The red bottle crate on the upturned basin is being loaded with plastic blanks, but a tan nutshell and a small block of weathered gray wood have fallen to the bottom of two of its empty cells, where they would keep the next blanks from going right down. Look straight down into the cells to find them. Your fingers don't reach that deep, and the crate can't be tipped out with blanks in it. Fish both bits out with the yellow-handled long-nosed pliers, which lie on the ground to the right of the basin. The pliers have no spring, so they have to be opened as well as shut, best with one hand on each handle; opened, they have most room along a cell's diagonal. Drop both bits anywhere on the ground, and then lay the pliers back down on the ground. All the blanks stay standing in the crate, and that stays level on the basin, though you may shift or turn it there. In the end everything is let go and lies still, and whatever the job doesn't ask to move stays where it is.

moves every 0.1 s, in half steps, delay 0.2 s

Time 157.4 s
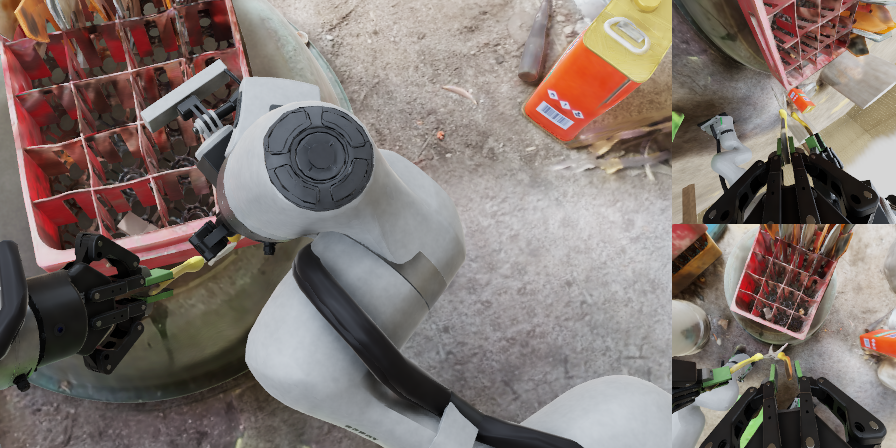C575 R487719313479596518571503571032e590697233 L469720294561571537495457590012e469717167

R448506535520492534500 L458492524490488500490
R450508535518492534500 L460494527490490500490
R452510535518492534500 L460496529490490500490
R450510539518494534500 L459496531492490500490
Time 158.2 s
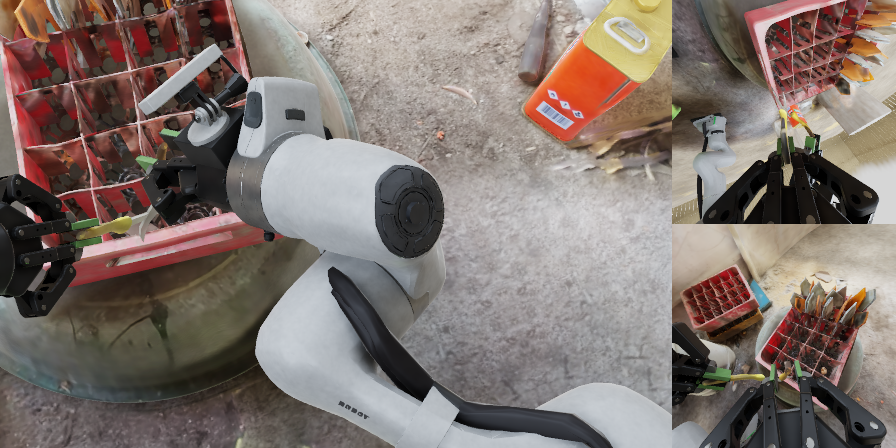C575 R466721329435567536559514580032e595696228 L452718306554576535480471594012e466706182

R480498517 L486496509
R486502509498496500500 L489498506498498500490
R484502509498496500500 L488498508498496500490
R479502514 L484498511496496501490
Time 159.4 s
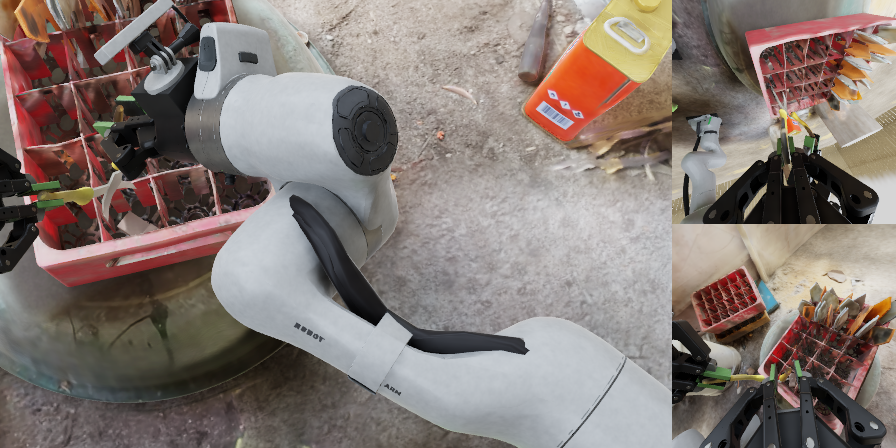C575 R455723338432568528553519583029e585700240 L442718315551579534473477594012e462700192

R498502500500500500480 L501498496
R498502500498500500488 L501498496
R498502500500500500488 L501498496
R498502500500500500488
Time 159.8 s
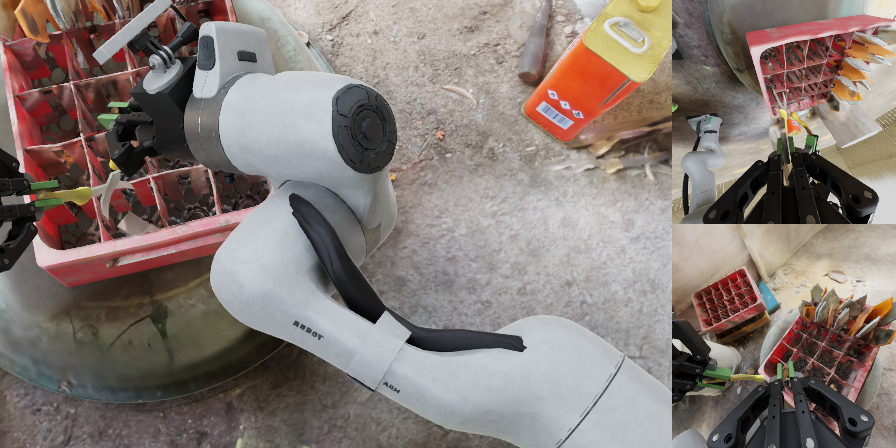C575 R455723338432568528552519583012e585700241 L442718315551579534473478594012e462700192

hold
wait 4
R504516503 L506514501
R506530503502500498490 L510530502
R507548504 L511550504
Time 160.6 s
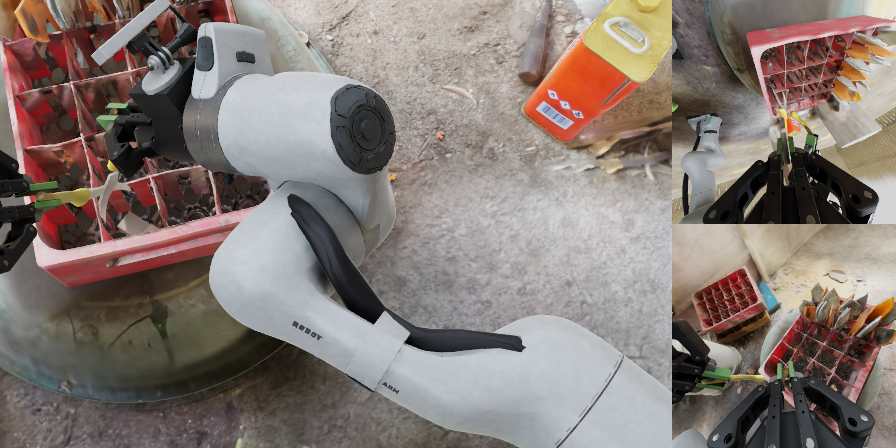C575 R454723338432568527552519583012e585700241 L442718314551579534473478594012e462701192

R506554501 L511556504500500502490
R504560501 L509560506
R502558502 L507560505497500504490
R500558500 L504560503
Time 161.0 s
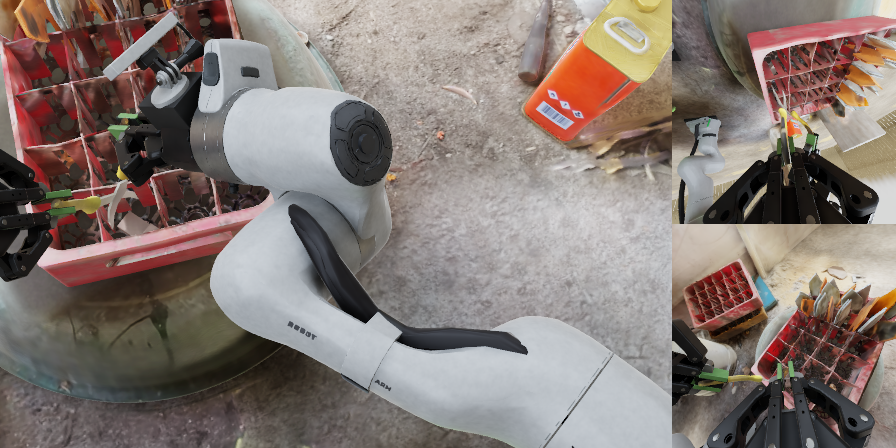C575 R456735339433568528553518583012e585700240 L444730315551580533472478594012e463702189

R500558500 L502560502
R498554500 L500556502
R498548500 L500550500
R498534500 L500538500
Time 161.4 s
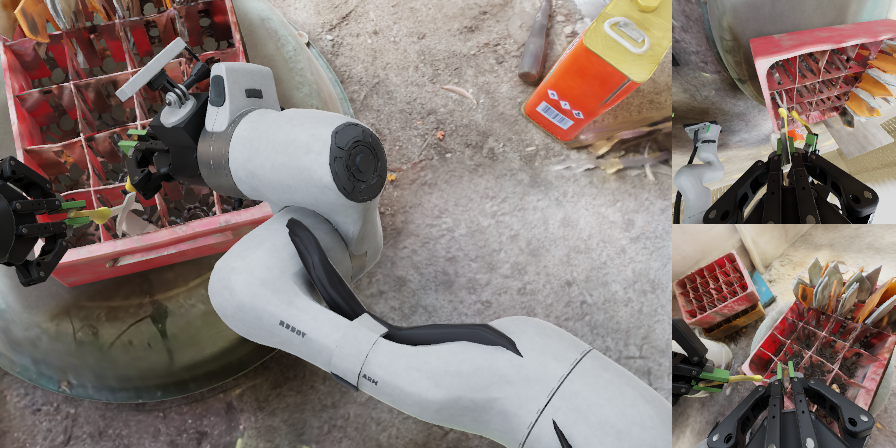C575 R456746339432568528553518583012e585700241 L445741316550580532473479594012e464702188

R500526500 L500530500
R500520500 L500522500
R498518500 L500522500
R498514498 L500518502499500504490
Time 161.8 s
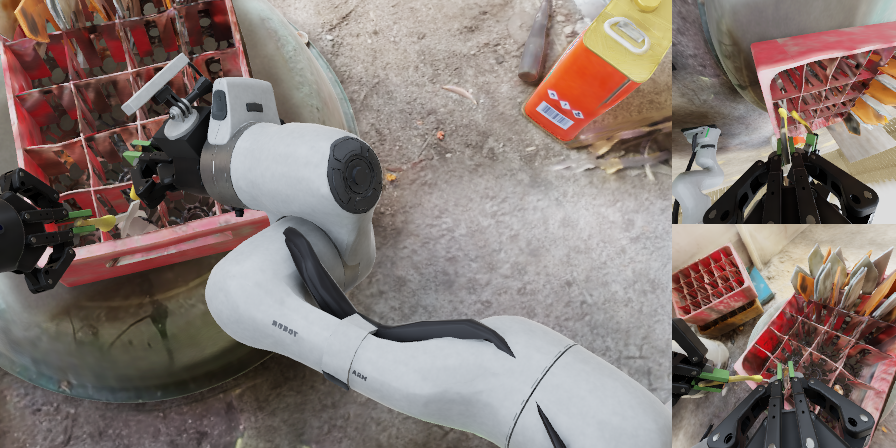C575 R456754339432568528553518583012e584700241 L445748316550580532473479594012e465703187

R496510497502498500490 L502514502497500504490
R495504495507498495490 L505506507493500507490
R492500490510500492490 L504504509488500508490
R489496486512502490490 L504500509487500512490
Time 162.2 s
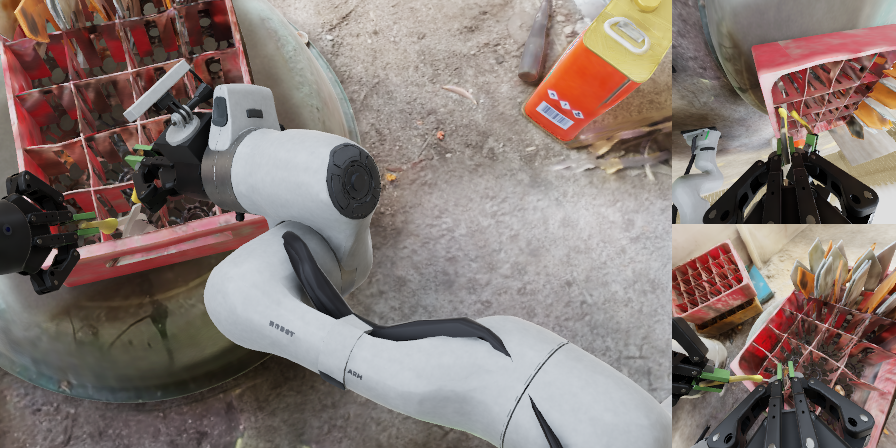C575 R456757338433568529552516584012e584700242 L445752316548582531472480594012e465703188

R489494484510502492490 L503496505488500510490
R489492482509500494490 L504496503490500508490
R488494479507500495490 L507494505491500504490
R489492484 L507490507
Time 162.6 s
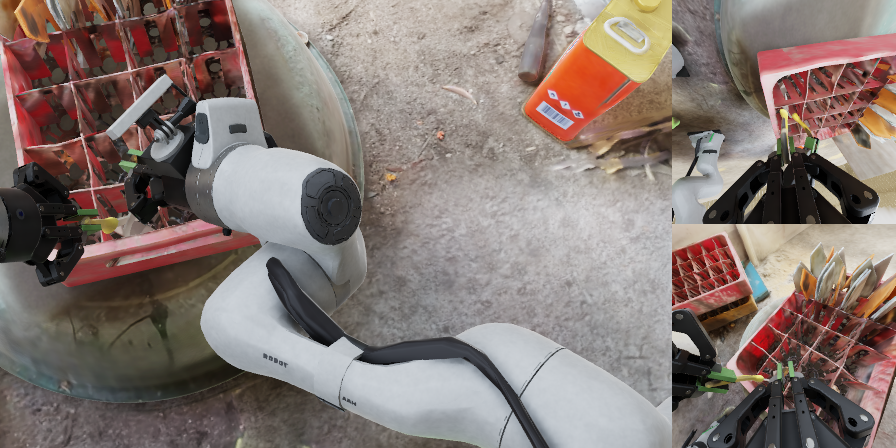C575 R455756337437570535554507584012e583700241 L445751317542587525473485595013e466702190

R489486482 L507486507
R491470482 L509470508
R491462484 L508462510
R491442484 L508442510
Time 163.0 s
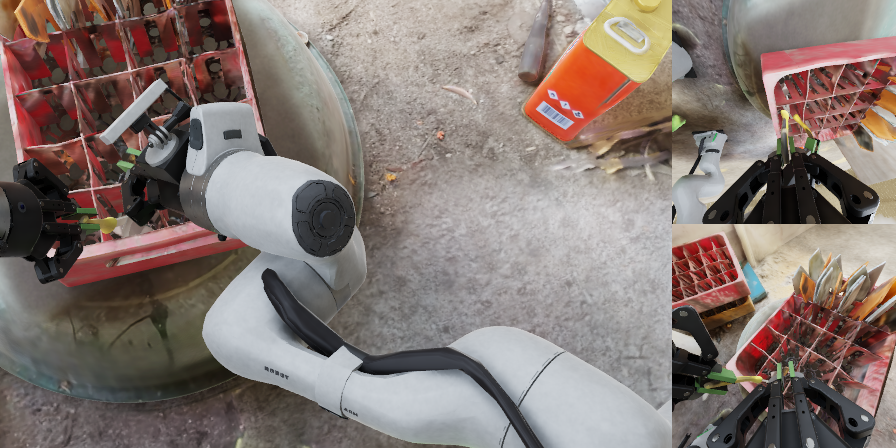C575 R455754337438569537555503584013e584700240 L445749316541588523473488596013e465701192

R489430484 L506432509
R489414484500498498490 L507414507
R487408481 L505408507500500498490
R487404481501498496490 L503406507503500496490
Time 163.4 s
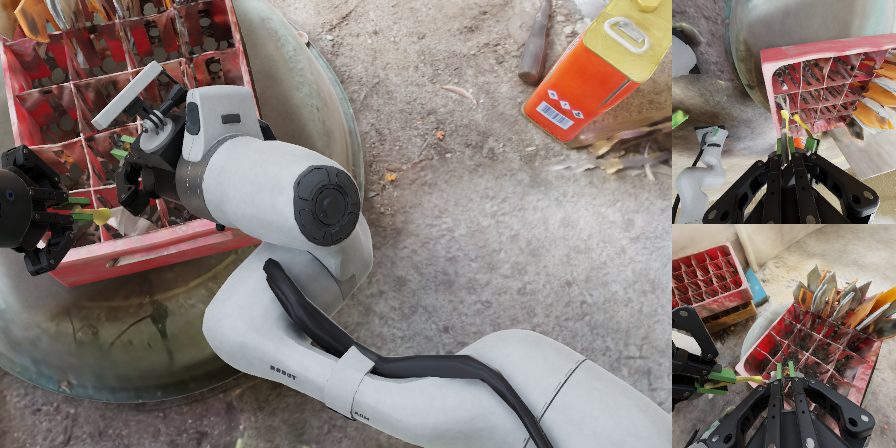C575 R455740337439569538555503584013e585699239 L445735316541588523473487596013e464700194

R485406481 L503408507
R485422481500498498490 L503424507
R485438483 L502438509500502498490
R487470485 L506472511
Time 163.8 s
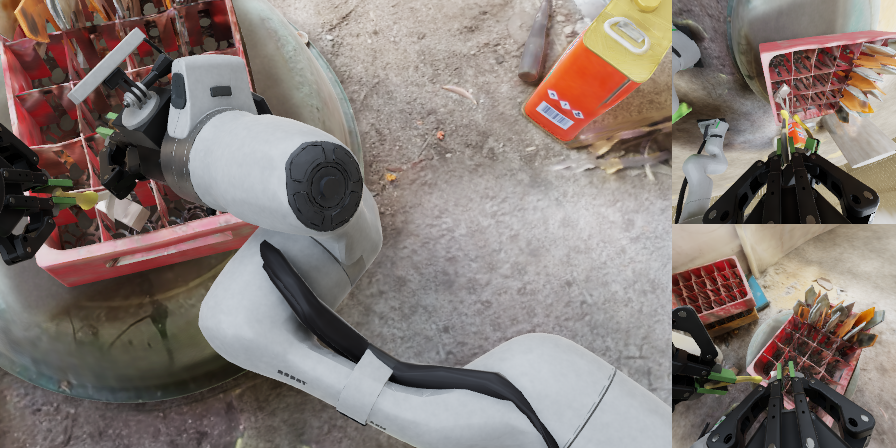C575 R454723336440570538555501584013e585699239 L445718315542588525473486595013e462699196

R489490486 L506492511
R489502486 L508502512
R488498487 L508500512
R489496486 L508498512
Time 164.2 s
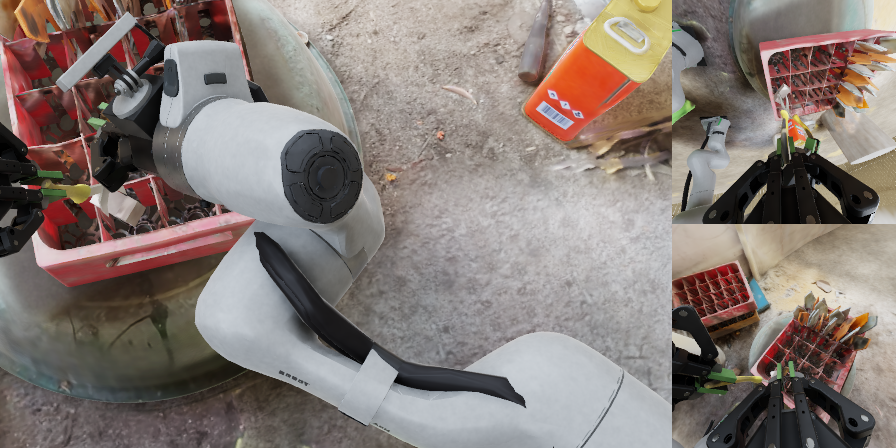C575 R454717335440570539555501584013e585699239 L444713315542587524474486596013e461698199

R489496486 L508498512
R489498486 L508498512
R489498486 L508500512
R504498478 L524500505
R520498471 L539500498
R543498459 L562500486
R552498453 L569500479
R552502451 L572504477
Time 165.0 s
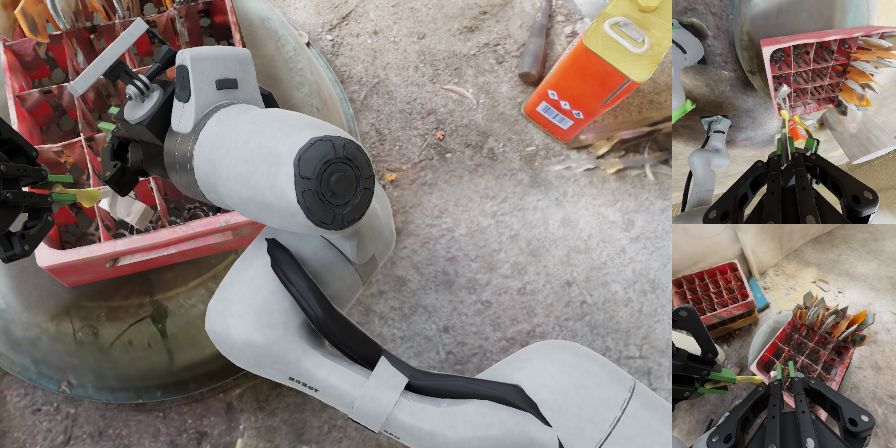C575 R458717334441570539555501583013e587698236 L448712313542587524474486596013e462699197

R552504455 L571506479
R550508455 L569510481
R552510455 L571512479
R550514453 L569516479
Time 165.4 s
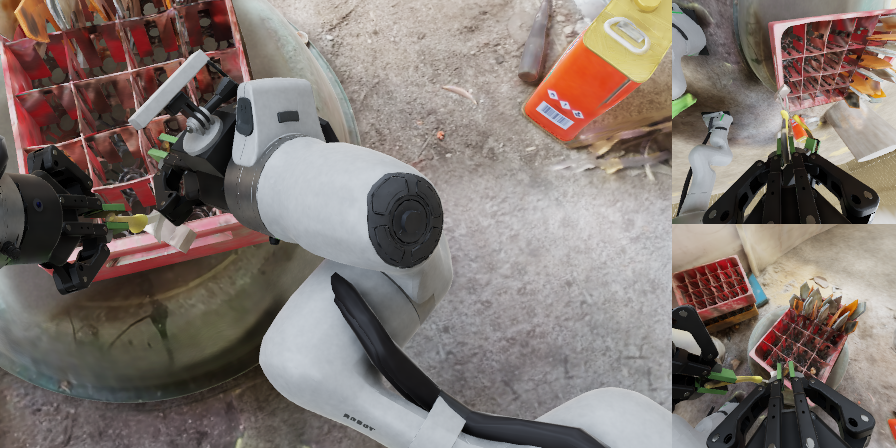C575 R471718327441570539555501583013e597696225 L461713306542588524474486596013e466703188

R548516454 L567518481
R546520454 L565522480
R546524454 L565526480
R544528454 L563530480
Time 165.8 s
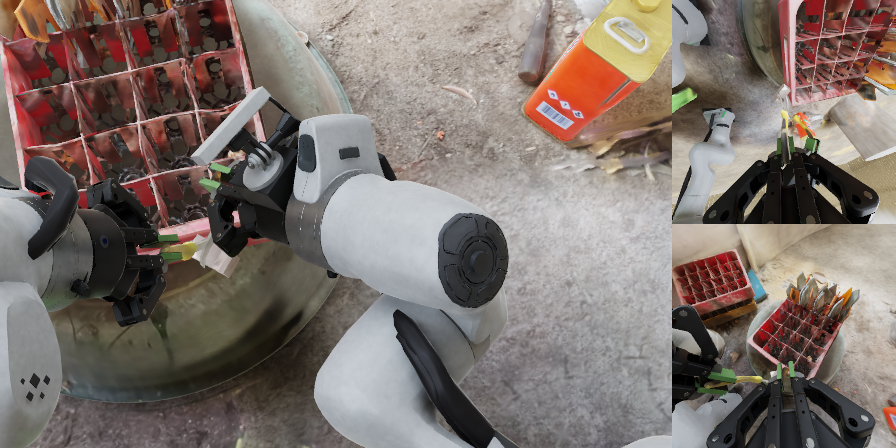C575 R483721320441571539555501583013e607696215 L474716300542588524474486596013e470708180

R543530456 L563532480
R539534457 L559536481
R539536457 L559538481
R535540456 L554542482
